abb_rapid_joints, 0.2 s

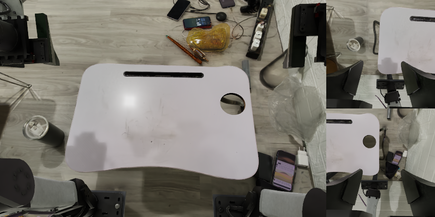R joints -11 85 111 -86 -5 -10, 278 -276 576, 50 -1 -86, 1 -100 2, 87. L joints 20 90 100 -73 11 14, 316 319 514, 48 -3 -88, 3 -100 5, 87. Camera 9 -9 956, 39 5 -92, 3 -100 -4
T_ROB_R: MoveAbsJ [-10.7,84.6,110.9,-86.1,-4.7,-10.4], vmax, fine, tool0;
T_ROB_R: g_MoveTo 87.0;
T_ROB_L: MoveAbsJ [19.7,89.6,99.6,-73.2,10.7,14.4], vmax, fine, tool0;
T_ROB_L: g_MoveTo 87.0;

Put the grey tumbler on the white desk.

T_ROB_L: MoveAbsJ [23.1,92.0,96.5,-65.6,16.3,18.4], vmax, fine, tool0;
